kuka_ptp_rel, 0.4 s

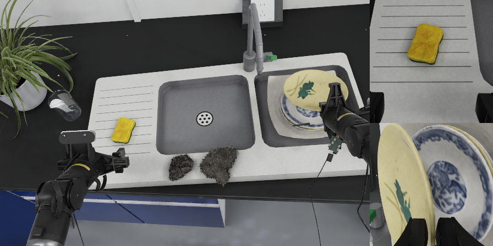R joints 9 97 -62 -1 14 92, 451 -228 136, 72 10 -69, -68 -11 -73, 5. L joints 5 62 -46 1 35 2, 299 322 199, 70 6 -71, 5 -100 -3, 69. Camera 19 -8 855, 48 17 -86, 7 -98 -16

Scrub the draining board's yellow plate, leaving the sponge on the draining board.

R: PTP_REL {A1 0.07, A2 -0.08, A3 0.14, A4 -0.48, A5 -0.26, A6 0.47}
R: GRIP(0.0)
L: PTP_REL {A1 0.00, A2 0.01, A3 -0.14, A4 0.00, A5 0.14, A6 0.00}
L: GRIP(69.8)
